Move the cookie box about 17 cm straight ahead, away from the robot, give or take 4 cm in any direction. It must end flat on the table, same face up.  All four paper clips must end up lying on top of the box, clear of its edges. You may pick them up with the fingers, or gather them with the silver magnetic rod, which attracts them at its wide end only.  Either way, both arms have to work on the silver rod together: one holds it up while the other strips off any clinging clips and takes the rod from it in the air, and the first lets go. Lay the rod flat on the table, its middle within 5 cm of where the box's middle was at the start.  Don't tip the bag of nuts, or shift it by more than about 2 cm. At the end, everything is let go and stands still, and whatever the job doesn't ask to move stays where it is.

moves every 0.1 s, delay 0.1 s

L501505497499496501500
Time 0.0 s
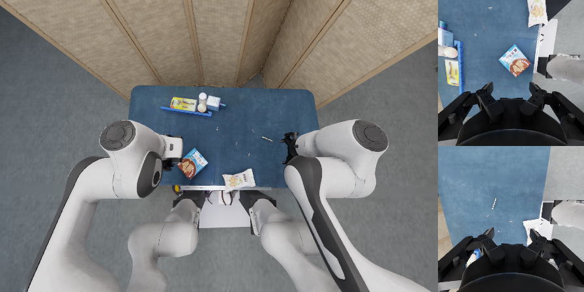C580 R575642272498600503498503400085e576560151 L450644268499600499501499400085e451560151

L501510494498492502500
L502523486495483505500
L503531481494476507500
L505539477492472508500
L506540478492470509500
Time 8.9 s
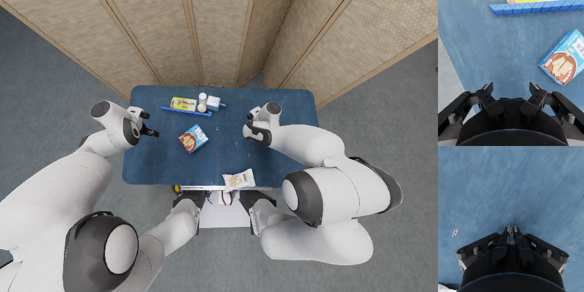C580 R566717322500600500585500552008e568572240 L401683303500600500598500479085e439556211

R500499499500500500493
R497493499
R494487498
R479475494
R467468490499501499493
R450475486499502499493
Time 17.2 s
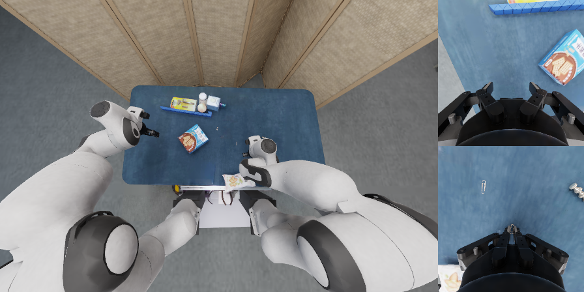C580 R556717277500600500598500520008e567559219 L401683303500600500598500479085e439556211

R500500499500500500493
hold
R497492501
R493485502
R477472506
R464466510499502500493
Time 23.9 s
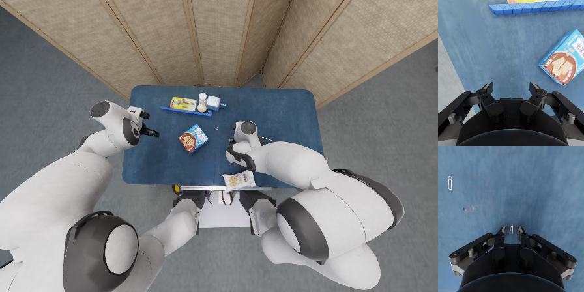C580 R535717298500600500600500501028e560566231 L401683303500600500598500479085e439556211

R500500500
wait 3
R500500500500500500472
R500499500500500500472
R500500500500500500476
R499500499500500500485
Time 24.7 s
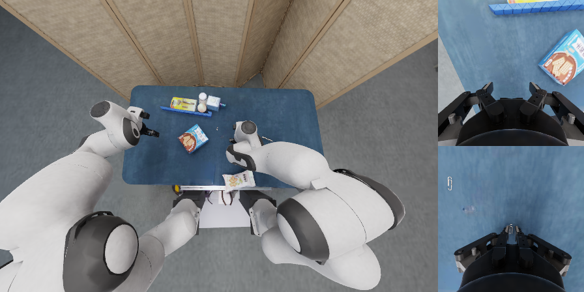C580 R535717298500600500600500501007e560566230 L401683303500600500598500479085e439556211

R499500499500500500493
R499500499500500500493
R497493500500500500493
R494485501
R480469503500506500493
R468460505499511500493
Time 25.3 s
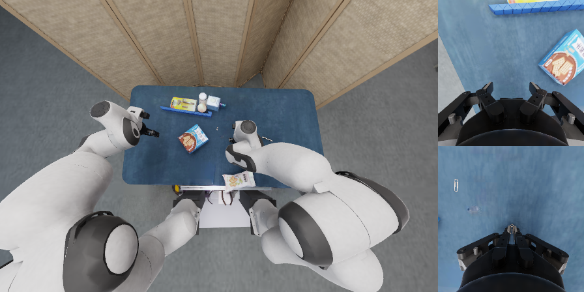C580 R532712299499600501600501498008e559565229 L401683303500600500598500479085e439556211

R449468508499515499493
R441481511499518499493
R437494513499518499493
R439496514499518499493
R439494515500518499493
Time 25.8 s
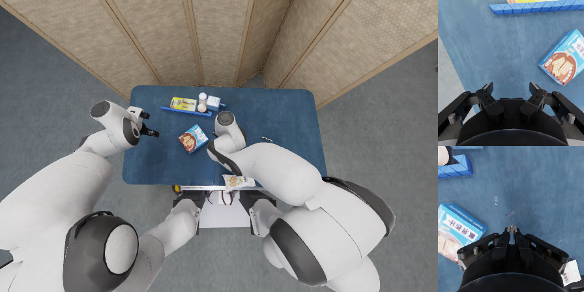C580 R502701304499600500594501467008e551566226 L401683303500600500598500479085e439556211

R437493514500518499493
R439495513500517499493
R444495515499516499493
R453500514500514499493
R458505511500513499493
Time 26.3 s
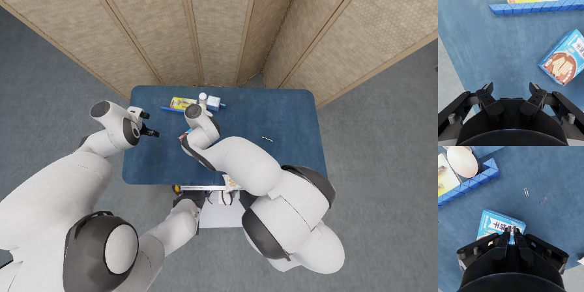C580 R471699311500600500580501440008e539576232 L401683303500600500598500479085e439556211

R471514507500508499493
R480518505499503499493
R492514505
R495508503
R498501501
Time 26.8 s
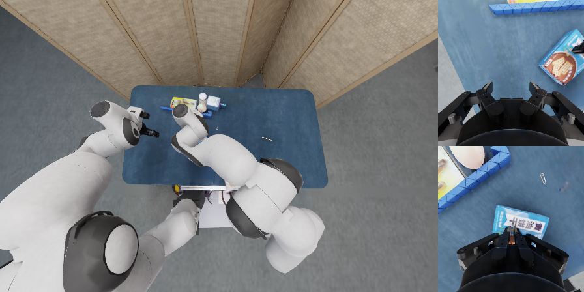C580 R462706313500600500575500434008e531585236 L401683303500600500598500479085e439556211

R498499500
hold
hold
R500499500500500500529 L500500500500500500460
R500498500500500500529 L500500500500500500460
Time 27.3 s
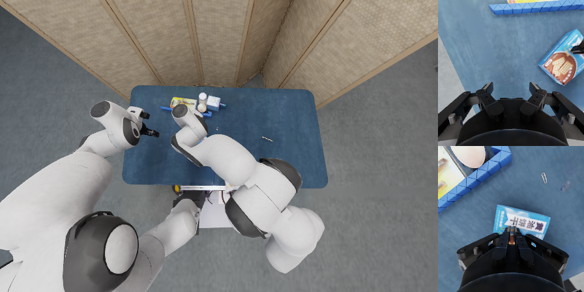C580 R461706313500600500575500434009e532585236 L401683303500600500598500479082e439556211

R504492500500500500527 L500500500500500500460
R509486500500500500518 L500500500500500500460
R529479497499505501509 L500500500500500500465
R545477496499509503500 L500500500500500500475
R560487494499513505500 L507502502500500500485
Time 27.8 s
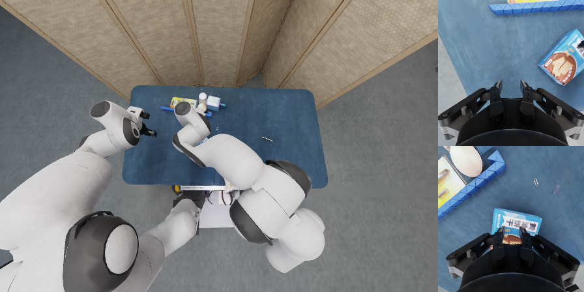C580 R471699313499600499570500429036e537579233 L401683303500600500598500479034e440556211

R564498493500516506500 L514503503500500500494
R565506492499517506500 L533506507
R564503494499517506500 L545507510
R563499494499517506500 L557509512
R563499494500516506500 L558509512500501500500
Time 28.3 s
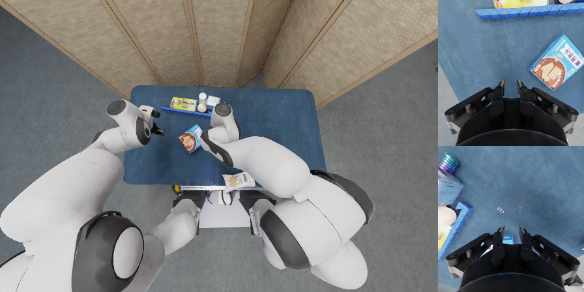C580 R505699310488599499544504410036e553567227 L419686306500600500598500478028e442557213

R563502492500516506500 L558510512
R563502493499517506500 L558511513
R563501494499517506500 L558510514
R562500495499516506500 L558510514
R562500494500516506500 L557510514500500501500
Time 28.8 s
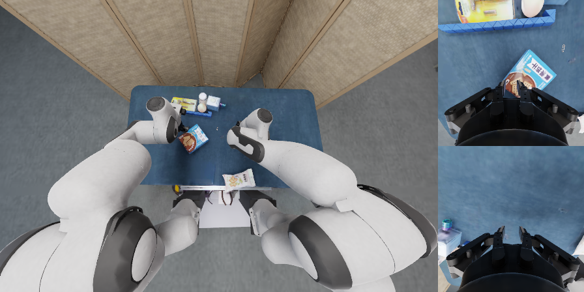C580 R538700307478598503512506401036e565561223 L451691313501600500597499477028e447559219

R562501494499517506500 L557510513
R562501494499517506500 L558510514501501500500
R562501494499516506500 L558509514
R562500495499516506500 L557511514
R562500494499516506500 L557513514
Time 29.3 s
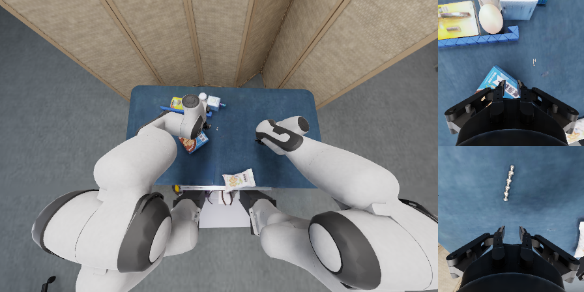C580 R572701305471595509479503402036e575559221 L482696319501600501597499476028e453564229

R556505495499515506500 L548521513
R550509497500515506500 L538528510500500501500
R535518499500509503500 L522531508
R524522500500504501500 L515528506
R510518501 L507517504
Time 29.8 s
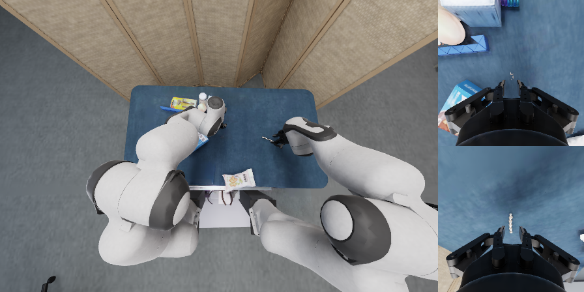C580 R596708302466593515459500409036e582561225 L500710323500600500597500476028e459573240

R507511502 L503510502
R502503501 L501503502
hold
hold
hold
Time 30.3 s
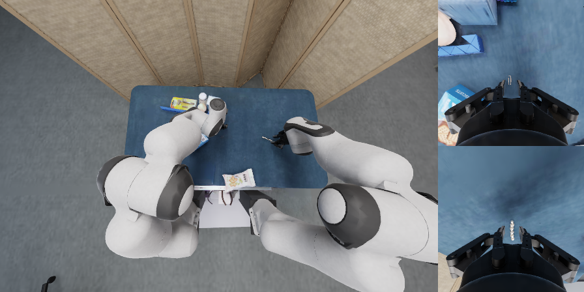C580 R597710303466593515459500409036e583564229 L501712323500600500597500476028e460575243

hold
hold
R499503500 L499503500
R497505501500499500500 L498505501500499500500
R497506501 L498506501
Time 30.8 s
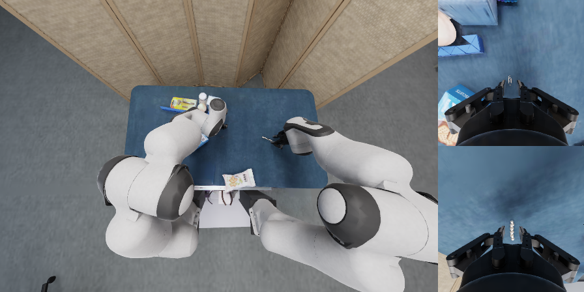C580 R597711303466593515459500409036e583564229 L501713323500600500597500476028e460576243

R497506503500499500500 L499506501500499500500
R498505503 L499506501500498500500
R497505503500499501500 L499506501
R497505502500498500500 L499504501
R497506502 L500502500
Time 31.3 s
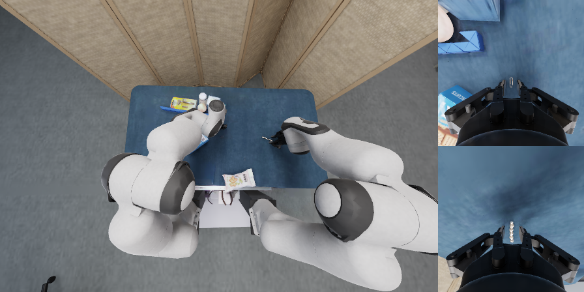C580 R595714303466593514461500408036e583566232 L500716324500600500598500478028e460577245

R497505502 L501502500
R499505502 L500503500
R500503502 L500504501
R500502501 L500504501
L500505500
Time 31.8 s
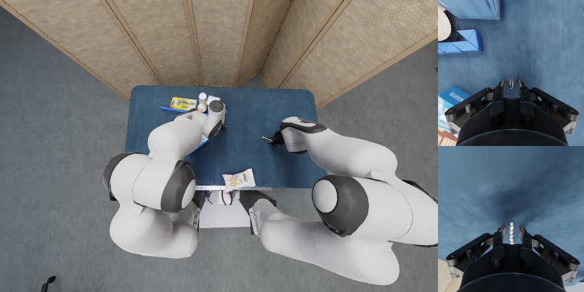C580 R594716304466593514461500408036e583567233 L500717324500600500598500478028e461578245

R500500500 L500500500
hold
L500499499
hold
R499500500500500500464 L500499499500500500472
R499499500500500500464 L500498499500500500472
R500499500500500500468 L500499499500500500475
R500499500500500500478 L500499499500500500485
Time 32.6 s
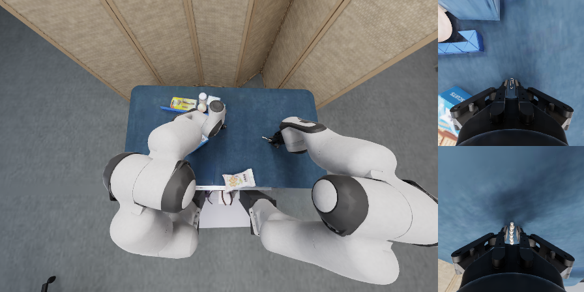C580 R594716304466593514461500408013e583567233 L500717324500600501598500478007e461578245

R500500499500500500487 L500499499500500500493
R500500499500500500489 L500500499500500500493
R500500499500500500489 L500500499500500500493
R496493499500500500489 L498493498
R492487498 L497487498
R480471497 L491472496500507500493
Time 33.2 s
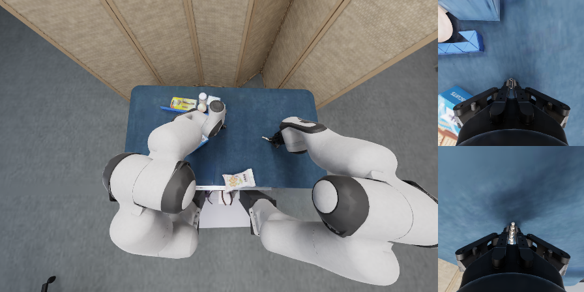C580 R593714304466593515461500408012e581565230 L499715324499600501598501478007e460575243

R470461495 L488462493499514500493
R455462492 L475460488499520499493
R448470490 L467466484499525499493
R442483490 L456482480499526499493
R441487492 L452492478499526499493
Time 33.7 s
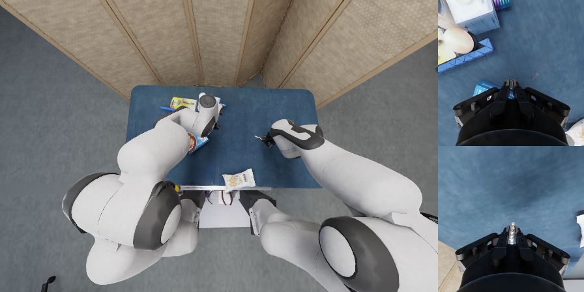C580 R570698301466593514462500408012e576557215 L485698319499600501582501443007e454565231

R440488492 L451498477499526499493
R441488491 L450498477500525499493
R440488491 L455499480500522499493
R440488492 L460500482500521499493
R440488492 L469507486500518499493
